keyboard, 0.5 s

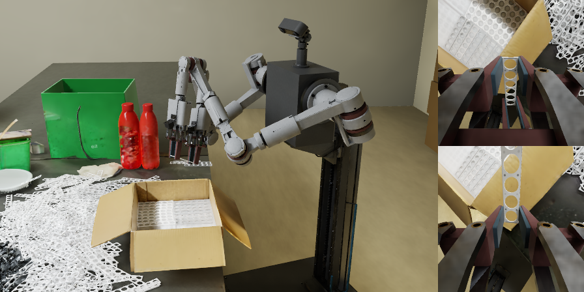R -93 671 1687, -13 88 -46, -76 21 62, 20. L -155 625 1625, -12 97 -20, -71 6 70, 20. Camera 839, 0 34 94, 100 0 0

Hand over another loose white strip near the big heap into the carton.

R> d6 r4 w5 z12 L> x3
